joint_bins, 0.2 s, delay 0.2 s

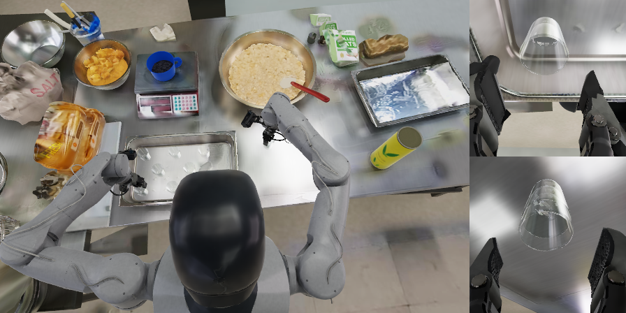R joints 7 -68 -15 -51 -1 -29 75, 552 -201 98, 1 1 -100, 86 -51 1, 82. L joints 7 -15 0 -107 -2 30 -73, 351 371 104, 0 1 -100, 0 -100 -1, 65. Camera 29 -46 1209, 36 0 -93, -4 -100 -2

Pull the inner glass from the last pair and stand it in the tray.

127 128 128 129 127 128 126 88 128 128 128 128 128 128 128 139
